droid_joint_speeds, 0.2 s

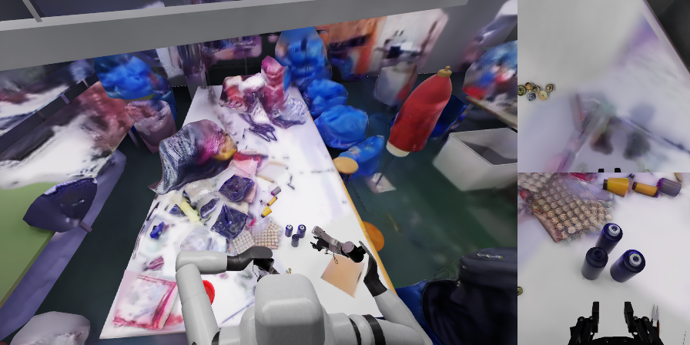R joints -11 54 4 -116 15 40 39, 431 -264 179, 59 40 -71, 72 -65 23, 31. L joints -82 24 109 -109 -6 50 -62, 289 39 95, 0 1 -100, -81 58 1, 13. Camera -42 59 1247, 70 -4 -72, -8 -100 -3

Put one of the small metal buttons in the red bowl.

[0.24, 0.22, -0.36, 0.02, -0.16, -0.11, 0.19, 0.56, -0.06, 0.54, 0.11, -0.35, 0.07, -0.15, 0.08, 1.00]
